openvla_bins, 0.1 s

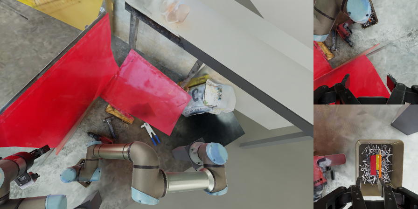R -536 468 1052, -22 31 93, -54 75 -38, 39. L -544 220 649, -33 5 94, -83 46 -32, 77. Camera 1422, 21 -31 -93

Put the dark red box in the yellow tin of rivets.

129 124 124 128 128 128 111 128 128 128 128 128 128 226
